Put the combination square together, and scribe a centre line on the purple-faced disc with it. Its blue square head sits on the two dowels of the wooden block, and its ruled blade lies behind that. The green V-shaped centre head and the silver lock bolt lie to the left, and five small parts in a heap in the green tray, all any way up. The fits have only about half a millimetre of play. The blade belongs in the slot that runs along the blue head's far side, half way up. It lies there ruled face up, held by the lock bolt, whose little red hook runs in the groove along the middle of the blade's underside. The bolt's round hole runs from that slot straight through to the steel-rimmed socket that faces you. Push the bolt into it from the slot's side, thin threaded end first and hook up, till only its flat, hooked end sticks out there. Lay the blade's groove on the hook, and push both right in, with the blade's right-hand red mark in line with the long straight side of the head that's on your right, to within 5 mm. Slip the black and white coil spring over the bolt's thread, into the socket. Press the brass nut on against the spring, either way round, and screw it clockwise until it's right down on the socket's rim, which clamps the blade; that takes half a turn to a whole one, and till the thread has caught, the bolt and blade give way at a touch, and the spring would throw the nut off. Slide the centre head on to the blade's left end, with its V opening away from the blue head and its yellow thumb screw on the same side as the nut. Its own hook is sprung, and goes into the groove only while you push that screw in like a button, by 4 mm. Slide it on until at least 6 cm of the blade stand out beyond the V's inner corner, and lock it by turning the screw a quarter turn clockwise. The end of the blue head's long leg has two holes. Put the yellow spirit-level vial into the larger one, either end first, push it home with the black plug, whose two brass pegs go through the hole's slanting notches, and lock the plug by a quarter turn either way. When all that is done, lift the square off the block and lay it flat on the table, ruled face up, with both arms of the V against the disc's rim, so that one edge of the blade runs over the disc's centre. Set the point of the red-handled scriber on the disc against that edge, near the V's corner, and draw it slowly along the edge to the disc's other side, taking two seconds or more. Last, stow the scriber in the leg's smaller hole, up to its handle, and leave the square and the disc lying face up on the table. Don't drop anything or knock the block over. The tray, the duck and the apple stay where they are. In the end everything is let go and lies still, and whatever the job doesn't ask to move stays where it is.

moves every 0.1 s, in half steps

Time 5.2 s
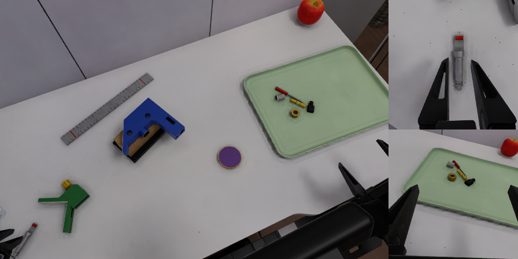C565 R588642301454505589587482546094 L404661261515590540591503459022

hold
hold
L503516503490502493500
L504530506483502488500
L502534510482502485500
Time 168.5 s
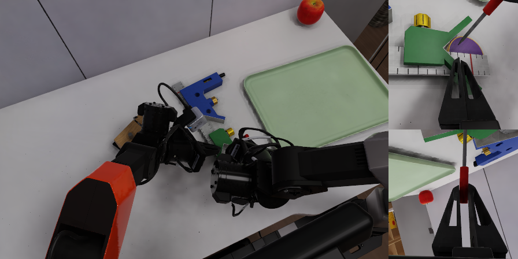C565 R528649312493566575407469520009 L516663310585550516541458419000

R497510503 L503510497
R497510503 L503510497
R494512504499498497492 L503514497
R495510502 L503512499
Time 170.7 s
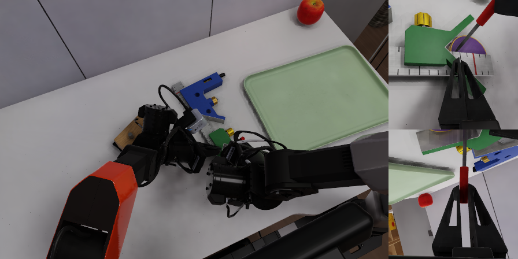C565 R526653312494567574407469520009 L516665310586549517540459418000

R505500489 L499512497
R506500487 L498512499
R507500485 L498512499
R507500485 L498512499
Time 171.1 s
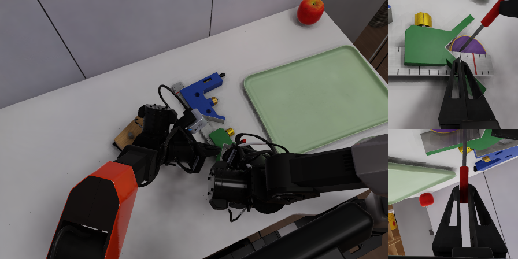C565 R527653310494566575407469520009 L516665310586549517540459418000

R506500487 L499512497
R506500487 L499512497
R506500487 L499512497
R507500485 L499512497
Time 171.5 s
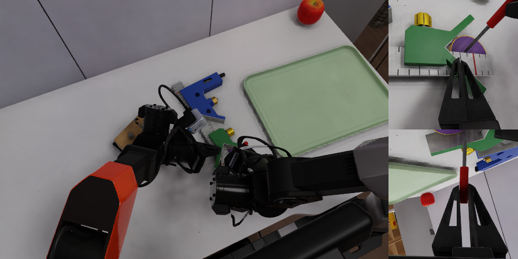C565 R528653309494566575407469520009 L516665310586549517540459418000

R507500485 L498512499
R507500485 L498512499
R506500487 L499512497
R506500487 L499512497
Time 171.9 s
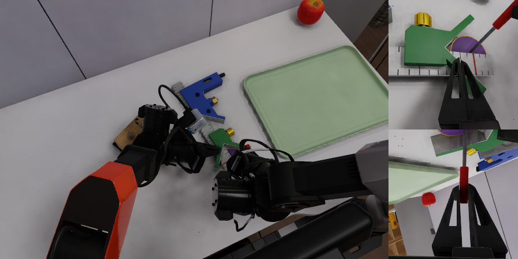C565 R529653307494566575407469520009 L516665310586549517540459418000

R506500487 L498512499
R507500485 L498512499
R507500485 L499512497
R506500487 L499512497
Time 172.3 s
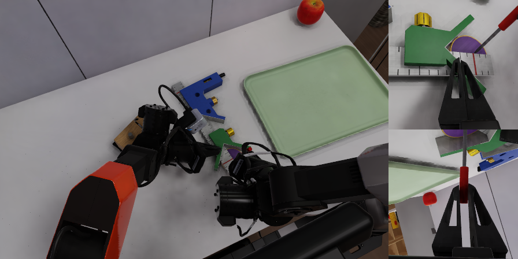C565 R530653305494566575407469519009 L516665310586549517540459418000

R506500487 L498512499
R506500487 L498512499
R506500487 L499512497
R506500487 L499512497
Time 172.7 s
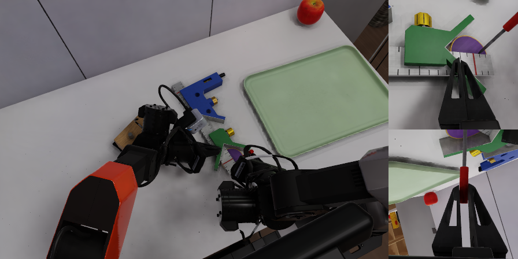C565 R531653304494566575407469519009 L516665310586549517540459418000

R507500485 L498512499
R507500485 L498512499
R506500487 L499512497
R506500487 L499512497
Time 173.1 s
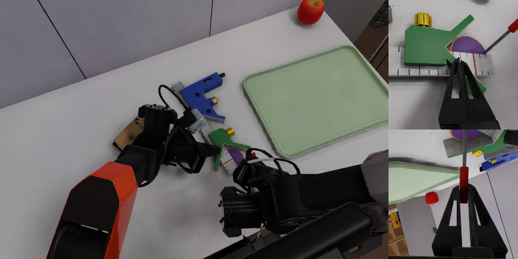C565 R532653302494566575407469519009 L516665310586549517540459418000

R506500487 L498512499
R504500491 L499512497
R501500494 L499512497
R501500494 L498512499
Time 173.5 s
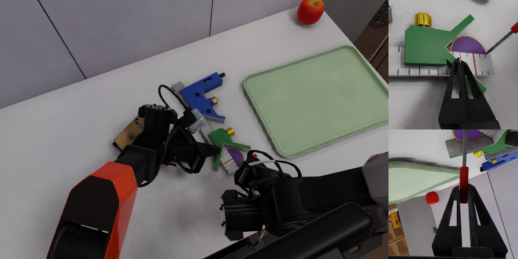C565 R532653301494566575407469519009 L516665310586549517540459418000

R502500495 L498512499
L499512497
L499512497
L498512499
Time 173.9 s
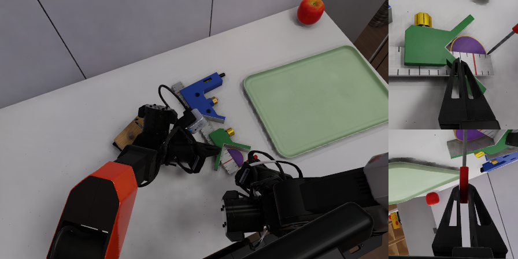C565 R533653301493567574407470519009 L516665310586549517540459418000

L498512499
R506472507493500506492 L500464500501496503500
R512444512486502511492 L501416503505492504500
R515442529480506519492 L500400524512486508500
R515450544482508525492 L500396548523482508500
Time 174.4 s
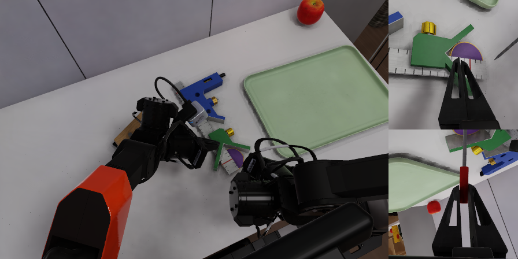C565 R533647302488575564409466523009 L515656313580555524550463422000

R512466541489508519492 L499424541518484504500
R513474543491506516492 L496450547514486504500
R514480551486506516492 L490464561512484508500
R517480558485510518492 L487466571512484508500
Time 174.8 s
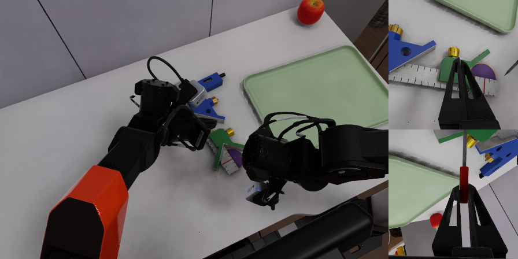C565 R534643309479581555414459529009 L513649323573557538561472426000

R517480565485510518492 L489476572512484508500
R514484570485508518492 L488484578512484508500
R513488572488508517492 L491488573511486505500
R513494577486510516492 L488496574511484505500
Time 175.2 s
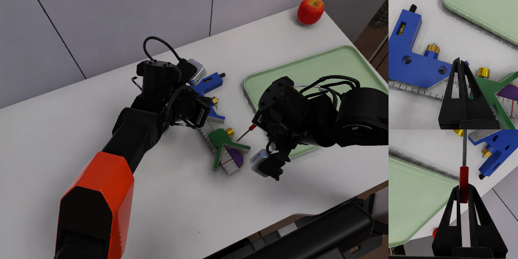C565 R535642319470585544419453536009 L510647337564559550571481432000

R514500579484510515492 L488504574510484507500
R515502582487510514492 L490506570510486507500
R515510582483510512492 L492518565512484508500
R515514584481510513492 L495526564514482508500
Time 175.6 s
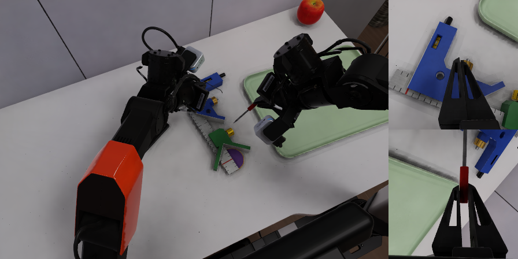C565 R535642333459585534427448544009 L506652351552560561580491441000

R516516580484510510492 L501526555512484508500
R516522580484508510492 L505536537510486507500
R514524581482508511492 L505548522510488507500
R517526578482510510492 L506550511506490505500
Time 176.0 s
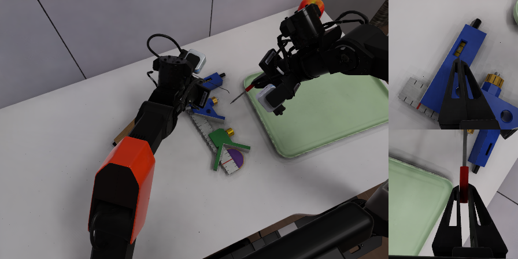C565 R536644346450583525434445552009 L505661358540559570587500450000

R516532576480508511492 L507528503
R515536577476506513492 L506500501
R516534571481508509492 L506486501
R518542567480508511492 L506486501
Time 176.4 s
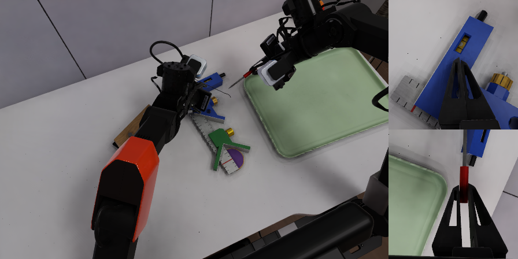C565 R536648358441580514441446560009 L505665359539559571587501451000

R514544566475506515492 L504486500
R519538555482508510492 L504484500
R517544545481508507492 L504486500
R512542536480506511492 L504490500
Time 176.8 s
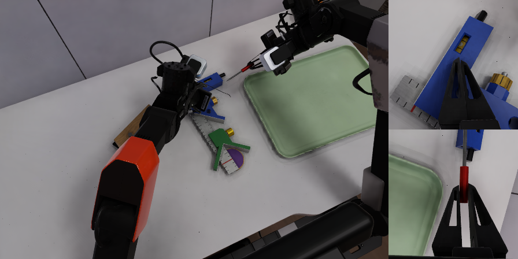C565 R536653366433574504448449568009 L506664359539559571587501451000

R512538536482506511492 L504492500
R516540527484508506492 L502494501
R515538516488506503492 L500496500
R513530510490504502492
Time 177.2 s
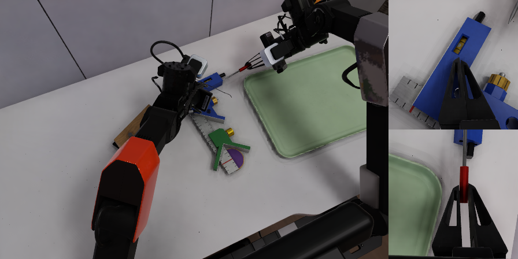C565 R536659370428569498452452574009 L506664358539559571587501451000

R513522510495504502492
R513522510496506500492
R514520508494506499492
R514522508493504501492
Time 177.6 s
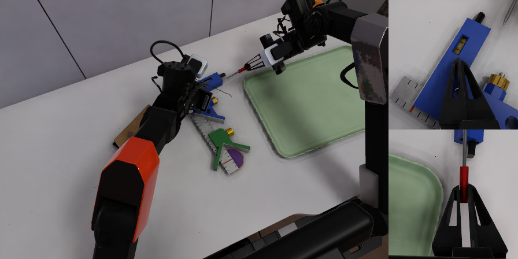C565 R536661370425566497454453575009 L506664358539558571587501451000

R516520509496504500492
R516514509
R513508506
R513504506
